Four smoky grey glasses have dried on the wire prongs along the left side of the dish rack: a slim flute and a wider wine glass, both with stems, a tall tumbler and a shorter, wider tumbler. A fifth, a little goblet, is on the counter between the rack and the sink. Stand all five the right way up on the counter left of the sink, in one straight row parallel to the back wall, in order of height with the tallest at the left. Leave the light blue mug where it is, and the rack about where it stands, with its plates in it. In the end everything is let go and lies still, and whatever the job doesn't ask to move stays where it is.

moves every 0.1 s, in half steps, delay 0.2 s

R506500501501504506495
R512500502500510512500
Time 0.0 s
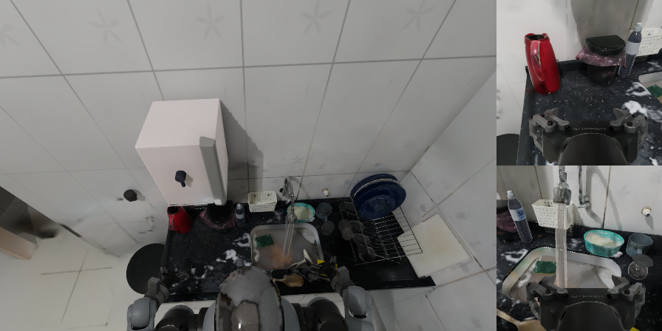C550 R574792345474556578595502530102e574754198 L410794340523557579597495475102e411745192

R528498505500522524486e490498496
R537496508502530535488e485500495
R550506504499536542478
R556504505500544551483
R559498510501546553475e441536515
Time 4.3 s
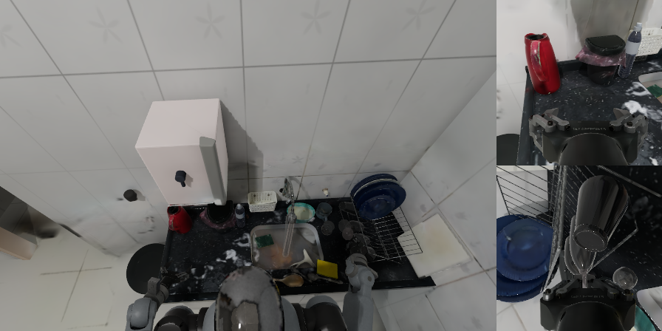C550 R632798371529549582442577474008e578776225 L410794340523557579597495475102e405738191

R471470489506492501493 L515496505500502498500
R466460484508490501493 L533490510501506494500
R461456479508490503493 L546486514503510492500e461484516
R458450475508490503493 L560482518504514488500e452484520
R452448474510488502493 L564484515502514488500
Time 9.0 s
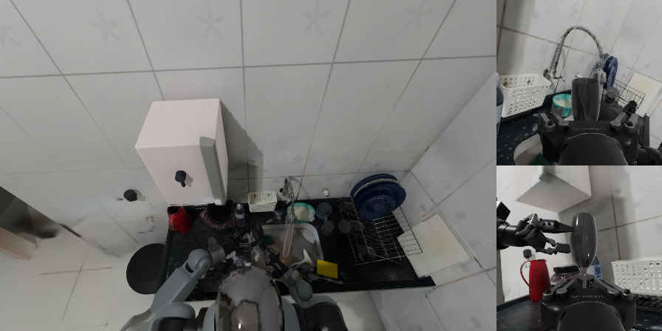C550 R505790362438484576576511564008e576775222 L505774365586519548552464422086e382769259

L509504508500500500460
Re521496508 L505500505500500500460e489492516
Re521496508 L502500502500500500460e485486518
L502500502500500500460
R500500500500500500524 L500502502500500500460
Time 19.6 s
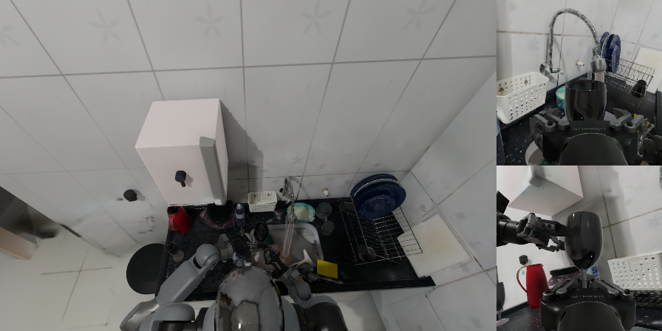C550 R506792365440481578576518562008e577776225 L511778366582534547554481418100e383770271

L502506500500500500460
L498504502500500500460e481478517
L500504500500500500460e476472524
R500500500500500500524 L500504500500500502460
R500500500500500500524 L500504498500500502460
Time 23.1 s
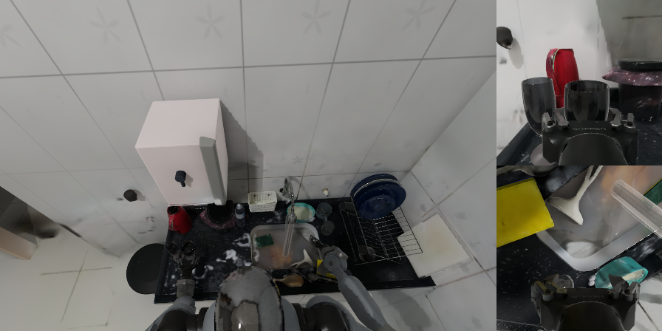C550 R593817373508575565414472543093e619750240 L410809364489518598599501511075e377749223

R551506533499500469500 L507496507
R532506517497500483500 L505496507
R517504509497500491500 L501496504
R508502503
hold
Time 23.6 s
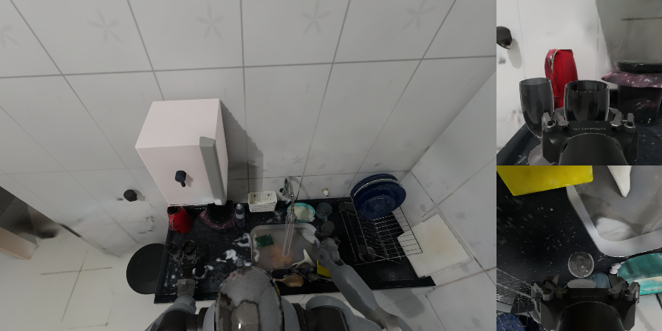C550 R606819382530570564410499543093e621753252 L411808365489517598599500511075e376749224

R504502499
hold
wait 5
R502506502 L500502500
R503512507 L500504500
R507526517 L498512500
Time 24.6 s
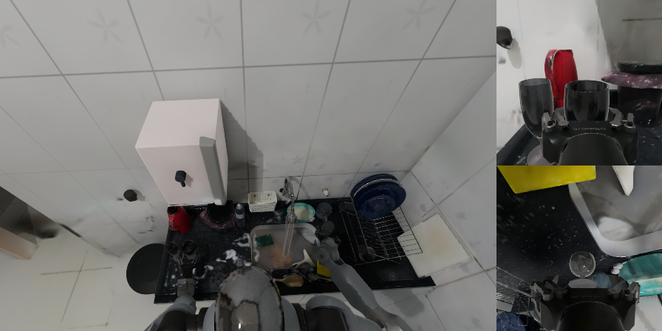C550 R607819382531570564410501543093e620754253 L411808365489517598599500511075e376749224

R510534526 L498516500
R515542531 L500518498
R516544537 L502518500
R516540535 L502514500
R515534531 L500510500
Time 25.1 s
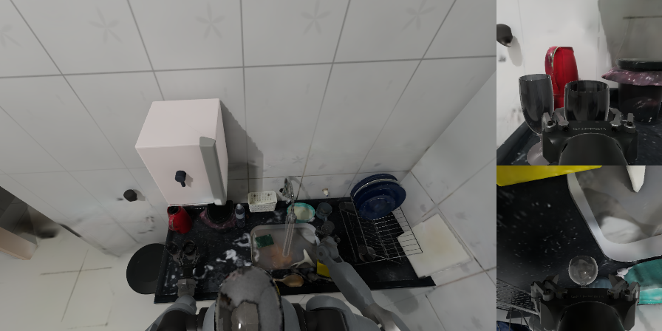C550 R610827387531570564410501543093e618757256 L411811365489517598599499511075e377750224

R511524522 L500506498
R506514513 L502504498
R501506508502500500476 L502504498
R499502504502500500476 L502504498
R498502502500500500460 L502504500498500500518
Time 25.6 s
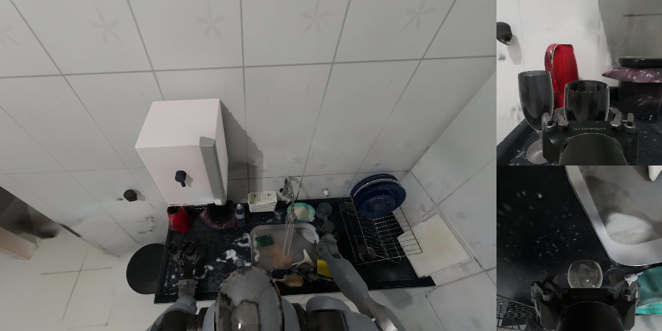C550 R613833393531570564410501543089e616761261 L411812365489517598599500511075e377751225

R498502502500500500460 L500504500498500500518
R498494502500500502460 L502502490500500500515
R496484501500500502460 L503500480500500500505
R485468491499502506460 L505498456
R477454482500502512460 L508490440
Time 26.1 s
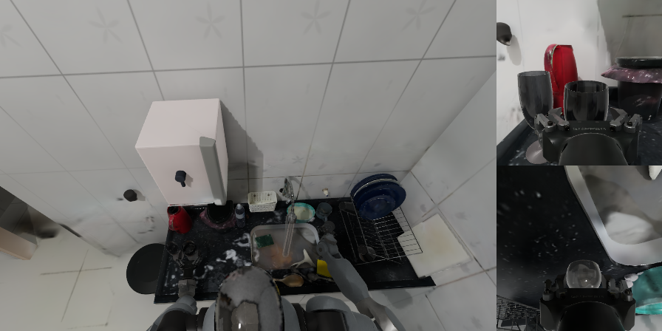C550 R613833393531570564410500544062e616761260 L411812364489517598599499511091e377750224

R452446462499504528490 L530488432497506491500
R433444442497508540490 L548482433499512484500
R411446428496508550490 L584476445500520474500e504462462
R397448422497510556490e502474429 L611474456500526464500e511476467
R393448423496512558490e491482430 L624468474499528455500
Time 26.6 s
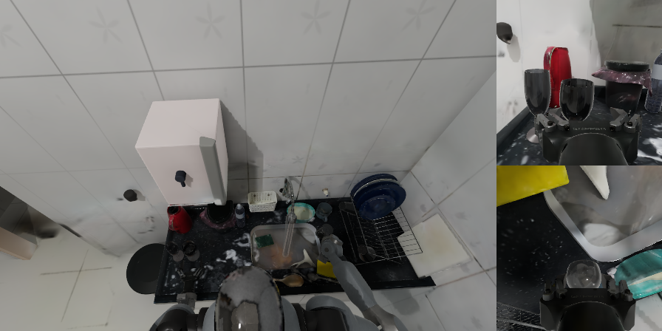C550 R601823382515579560415479549062e617757252 L420809349497517598599491504091e375742218

R390450427494510560490 L632468485500532453500
R385448436494512562490 L639464503502536454500e511530510
R384448444494512562490 L638468511502536454500e530554505
R377446461495512564490 L632468522502534454500
R375448471495514564490 L634472524502536454500
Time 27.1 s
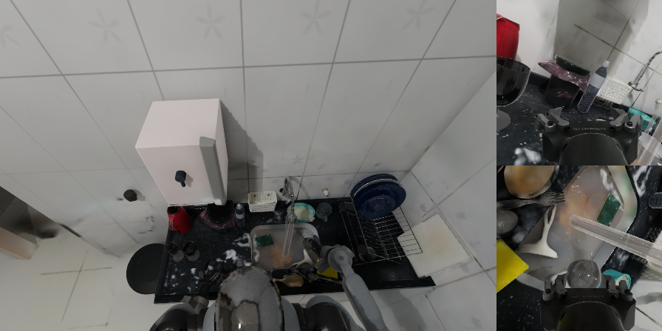C550 R571812363475580555445442560062e613756236 L455800345533511594584451476091e377744218

R371446485493514566490 L636472525502538454500e545590544
R367446494493512566490 L634476524502538454500e563596547
R367446510495512566490 L616480521501534460500
R365446518495514568490 L603486517500530465500
R383452521494512560490e436546506 L571494510500522476500
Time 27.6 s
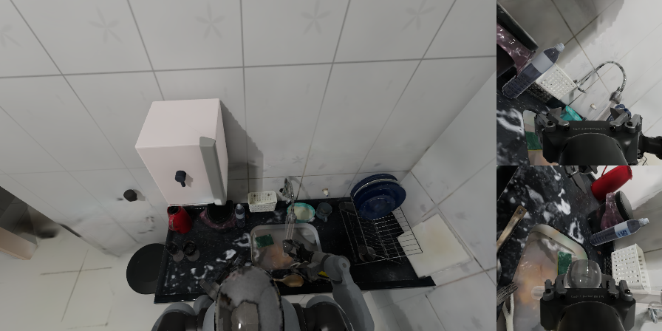C550 R537798358439556556494427568062e599765228 L490791351563487577543423452091e387764228

R395458521495508554490e440540508 L545500508498514486500
R428472518496506536490 L520506503499506494500e519516505
R453482513496504524490 L506502499e513506496
R478486509500502512490 L498506500
R493494503 L498504500
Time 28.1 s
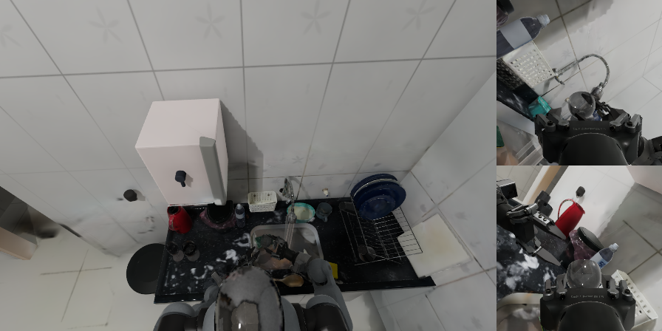C550 R512789362425528559532437571062e585775229 L504788353570476567522418447091e396774237

R500496502
R500494502
R500494502
R500494502
R500494502
R498496502
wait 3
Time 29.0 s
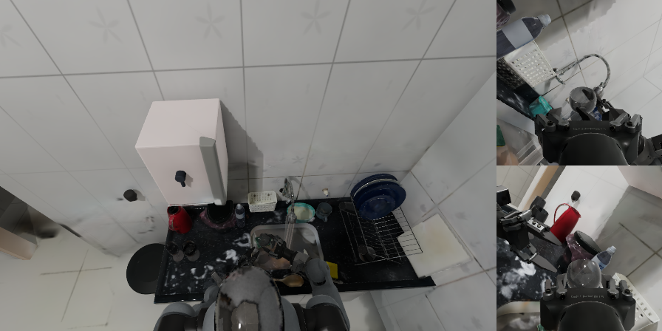C550 R510788363424526560534438570062e583776230 L504789353570476567522418447091e396775237

hold
L505500507
L512498514
L525492531
L536488540
L539484543
L540486541
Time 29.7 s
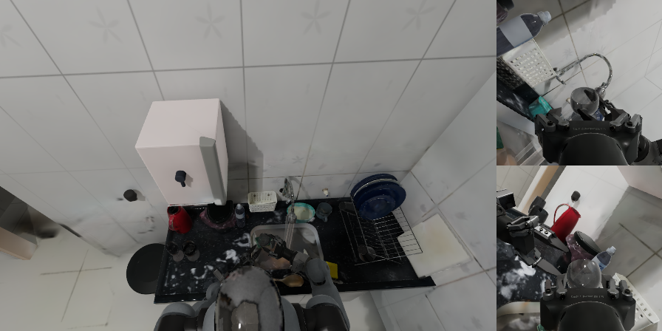C550 R510788363424526560534438570062e583776230 L507788357570476567522418448091e399777239

L530490529500500500490
L519494519500500500490
L511498510500500500460
L505498505500500500460
L504500503500500502460
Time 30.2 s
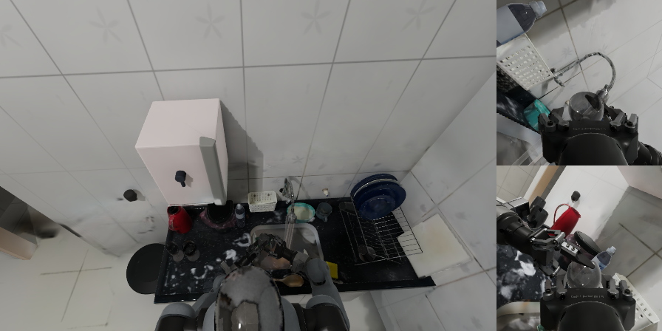C550 R510788363424526560534438570062e583776230 L514786364570476567522418447078e404781245

L504498501500500500460
R500500498500500500524 L504498501500500500460
R500500498500500500524 L504500501500500500460
R509498493500500500520
R518498487498500500506 L500494502
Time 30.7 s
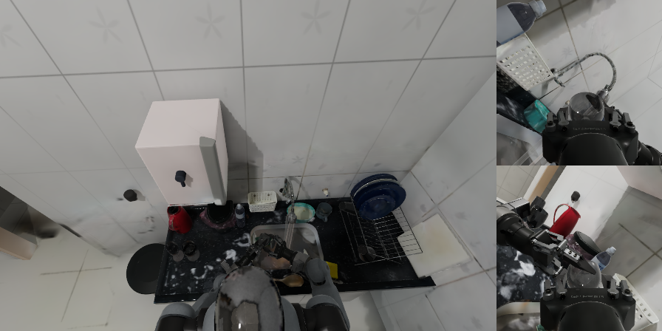C550 R510787363424525560534437570071e583776229 L515786365570476568523418448062e405782245

R537494472 L500496502
R549488460 L500496500
R570492457502510500500 L494502501501500506490
R582494457504518501500 L488510500502502514490
R595508465503534507500 L474522500507502530490
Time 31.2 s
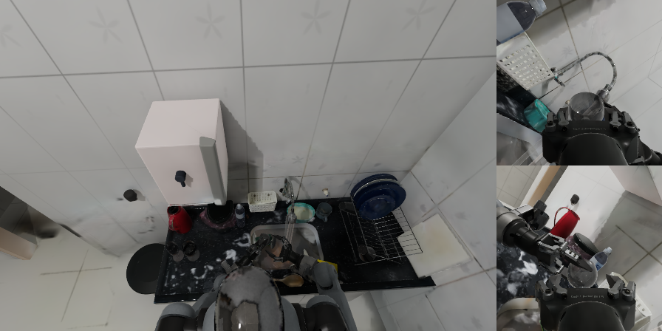C550 R518784357424524561536437569084e584771222 L515786365570477567523418448062e404781246

R604514475506548511500 L464530500511504542490e449474502
R611526480506558513492 L453538502512504553490e439464504
R616532485508564515492e403446427 L447542501513504559490
R616532485507566517490e417452448 L448542497514506561490
R609538480507562517494 L447538499514506561490
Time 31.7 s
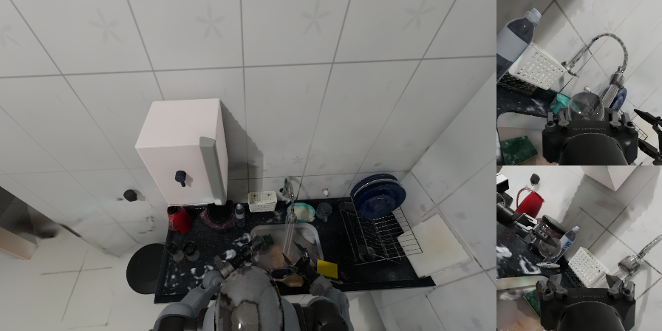C550 R544784352453512587564437543080e565759200 L506796365577500564549436441062e392775247

R608532483509564518494 L449538500515504559490
R612534484509566518500e464492494 L449538500515504559490e464468512
R608534483509564518500e506500501 L458542497511506555490e476480510
R602536484507560517500 L459542501510504548490
R601534488509560518500 L471540501509504534490
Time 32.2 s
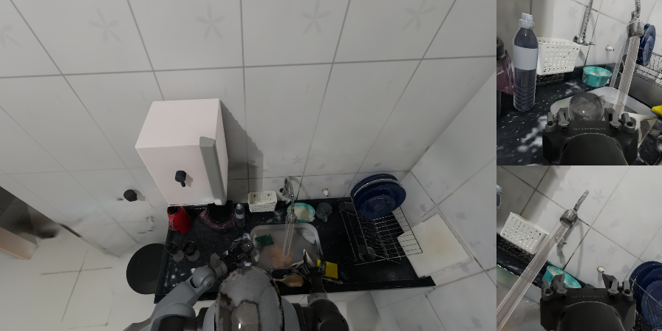C550 R575789348511498599584447489070e547754194 L492809364569535563571479433062e378765252

R605530489512564516500e509554542 L484540497505502521490
R603530491512562516500e517564556 L490534498502500511490
R598526496512560516500 L496526499
R602524497512560514500 L498512502
R604522499512558514500e509578595 L498506500
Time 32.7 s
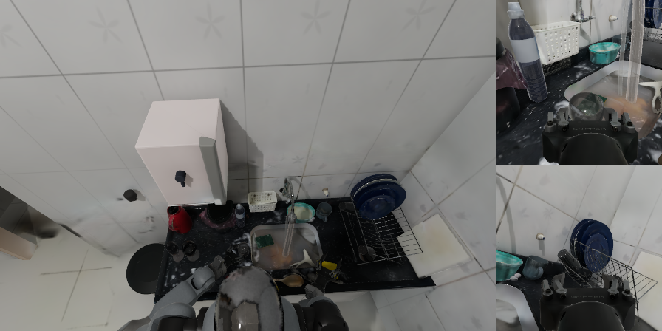C550 R605796344566495575569463437070e548765204 L487818364561547564572500431062e377764254

R590518505508544512500e524560585
R579508513507530507500
R557506510502518502500
R537502508500508500500e549512524
R517504505e548502506
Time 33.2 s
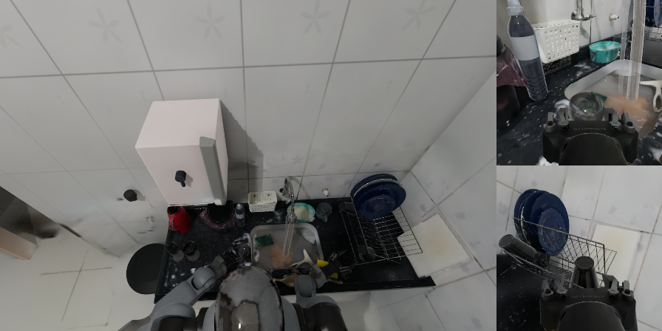C550 R628800344591498542541476412070e549780223 L487819364561547564572500431062e377764254

R505498507
R498504502
hold
hold
hold
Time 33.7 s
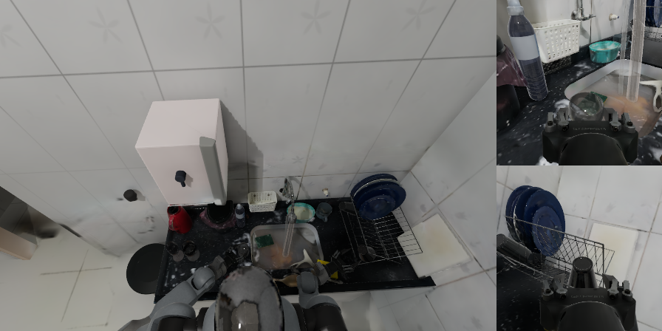C550 R631801345592498540539476411070e556782226 L487819364561547564572500431062e377764254

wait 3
R508500503 L500502500
R513498506 L500504500
R528496513e557500511 L500508500
R539496519500502502500e576498517 L502514500
R540490525 L502516498
R537492524 L502516500
R530498513e547494512 L502510500
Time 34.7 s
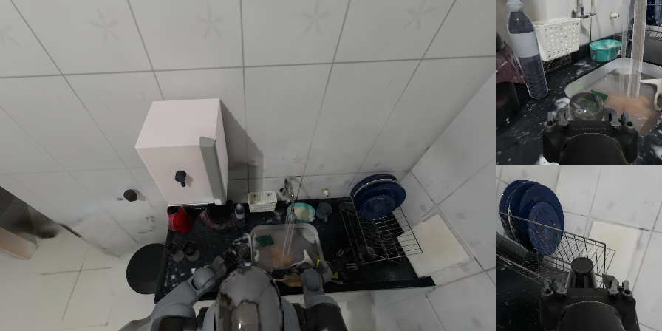C550 R637801347592499539538476411070e565781228 L487821364561547564572500431062e377764254

R521498508e547492508 L502506500
R509496508500498500489 L502504500
R501500504502498500489 L500506500
R500498502502500500460 L500506500498500500518
R502500500500500500460 L500506500498500500518
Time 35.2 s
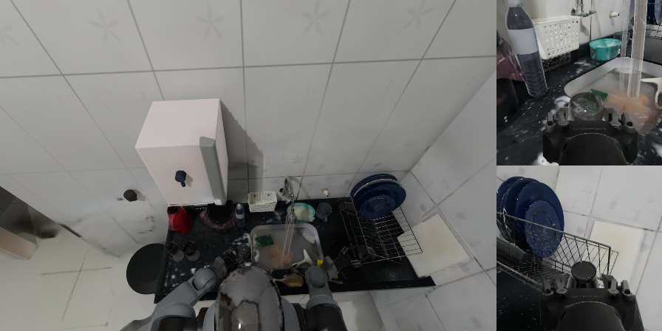C550 R643800350592499540538476411064e573781231 L487823365561546564572500431062e378765254

R498496502500500500460e516496501 L495502495498500500515
R492490501500500498460e514496500 L491496490500500500505
R482476501501500494460 L481486479
R474466500501500492490 L474480471
R464456500500500488490 L471472467498498498500
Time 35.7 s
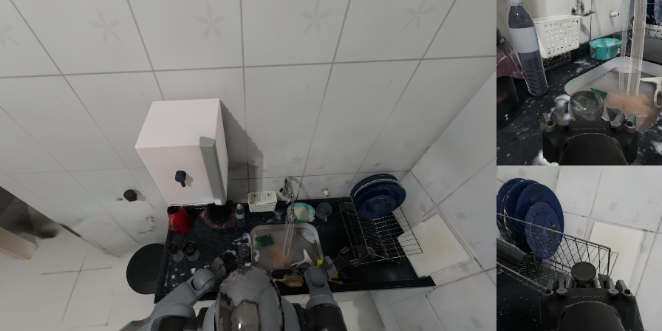C550 R642799350592498539538475411055e574780231 L485823363561547564572499431079e376763253

R456450499501500484490 L471466465499498496500
R445452501503500484490 L488462474494492485505
R437456500503498484490e466510498 L505462485490486476505
R425470502506494499490e456506487 L522456491488482462510e522514455
R419486499508490515490 L529450499486478451508e537528447
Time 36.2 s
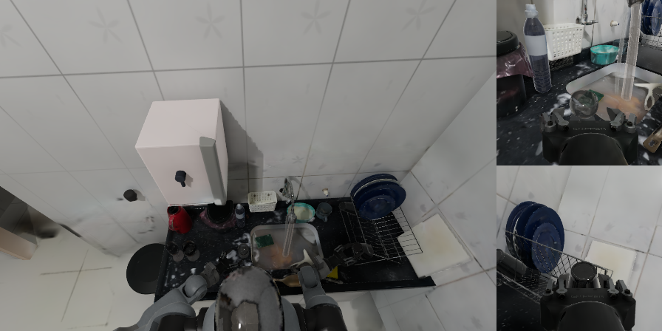C550 R631788350591486540534470411055e572781230 L480815356562544565575491434081e370754246

R409500499512482536490 L525448496487480445511
R405510498514478553490 L519440495491482442508
R399512495516478560490 L513448492493488442509
R400512493516478563490e508466451 L514452490493492442506
R398518493515478565490e530462452 L517460497496496440505
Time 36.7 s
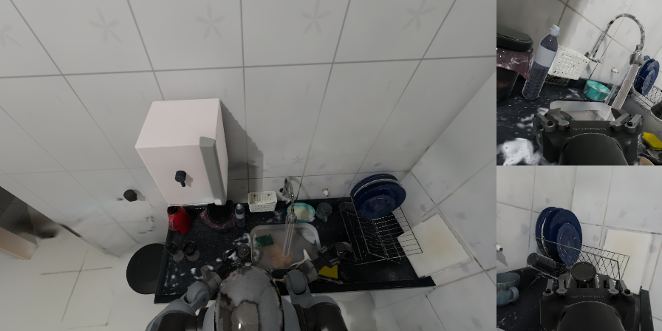C550 R608789350585508552552490415055e563778222 L487799355567519572569449449096e378759235

R397512495516478561490 L525464498498500439500e564548478
R396518493516478563490 L526478502499502447500e569552489
R398518489516480563490e546448455 L527486507498502453500
R402516490514482563490e562448466 L521494508499502469500
R399514495514482563490 L515500505499502482500
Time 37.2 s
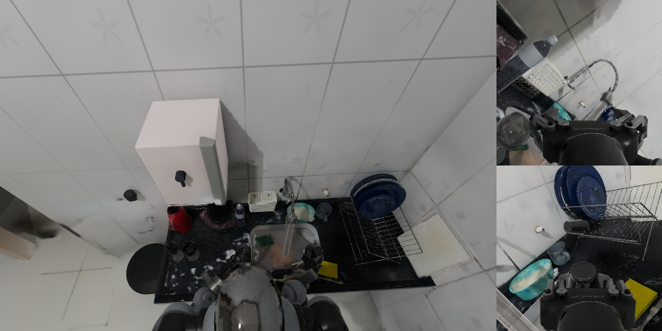C550 R580798349555545570560536429055e566768209 L493787353567483572532419451101e391768230

R403508498516484563490 L506502503499502492500
R407506501516486561490 L502504500
R410498507514486561490e533466487
R409494513514486563490e527478494
R413482522516488561490
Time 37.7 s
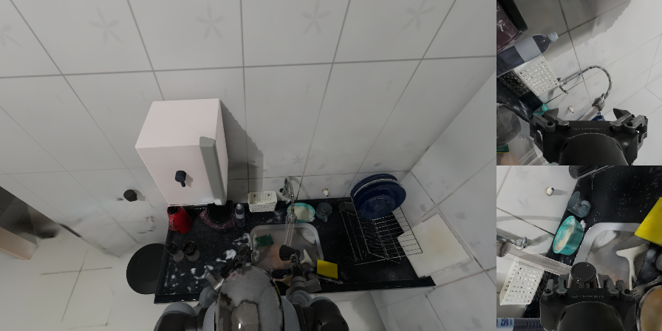C550 R551803349510556583535576445055e575757201 L496787354565475571522416451101e396772231

R415478526516490561490
R415466537518490562490
R416458543520490562490
R428458543519490556490
R435462540516492549490e497544542
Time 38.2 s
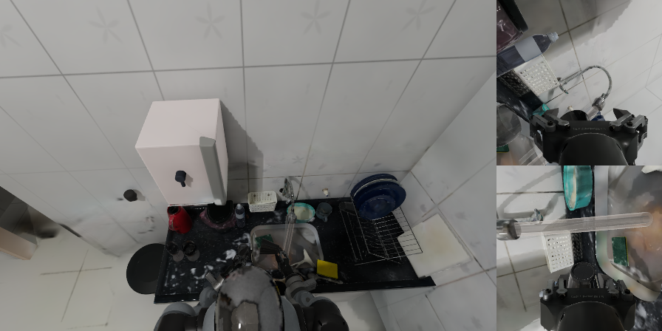C550 R526796355470536588489591459054e577758203 L496787354565475571522416451101e396772231

R457472529513496535490e506534537
R468482519509496520490
R486492510503498509490
R495492505
R500494502
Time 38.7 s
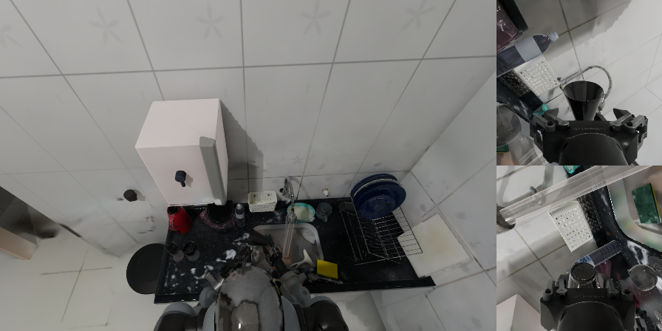C550 R513789362457514589461586467054e576766210 L496787354565475571522416451101e396772231

R500492502
R500492502
R500492502
R502496502
hold
hold
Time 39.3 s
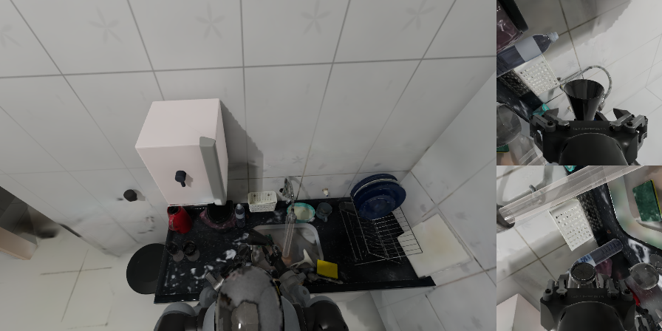C550 R513789362457514589461586467054e576766210 L496787354565475571522416451101e396773231

L505496509
L508494515
L519490532500498498500
Re521498510 L529488543
Re523498510 L535484546
R496500497 L533486544500498500500
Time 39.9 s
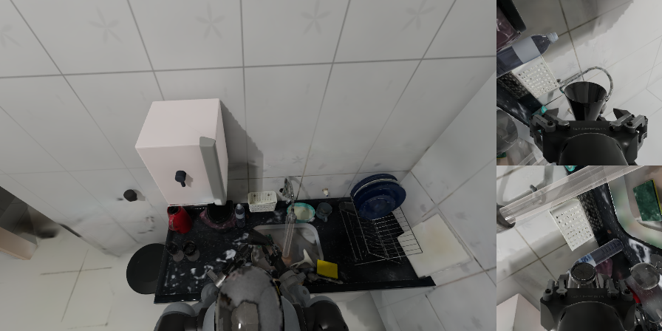C550 R513789362457514589460586468054e576766211 L498785359565475572521416451101e398775234

L528490529500498500493
L519494517500500500493
L511500508500500500460
L506500503500500500460e511504498
L502502500498500500460
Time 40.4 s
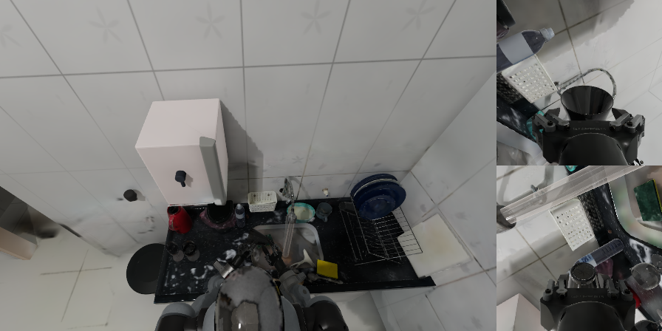C550 R513788362457514589461586468054e578766211 L504782367564474572522416450091e404780240

Re513500506 L500504500498500500460
R498500500502498500524e513500506 L500504500498498500460
R498500500502498500524 L500502500500498500460
R504500490500500500520
R511502484498502500506 L502496500
